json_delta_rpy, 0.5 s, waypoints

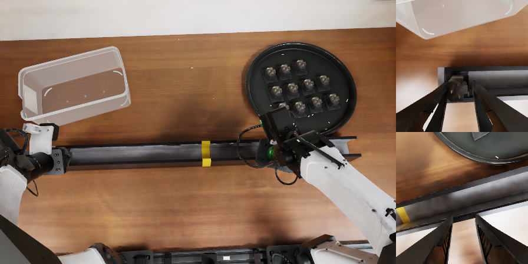R 265 -181 72, 23 -4 -97, -28 -96 -3, 42. L 293 407 70, 47 -3 -88, -1 -100 3, 39. Camera 66 24 792, 36 -1 -93, -4 -100 -1

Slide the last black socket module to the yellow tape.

{"right": {"position": {"x": -9.3, "y": -8.1, "z": -10.9}, "rotation": {"roll": -2.9, "pitch": 2.1, "yaw": -0.1}, "grip": 0.46}, "left": {"position": {"x": 2.0, "y": 3.6, "z": 5.5}, "rotation": {"roll": 1.1, "pitch": -0.8, "yaw": 0.6}}}
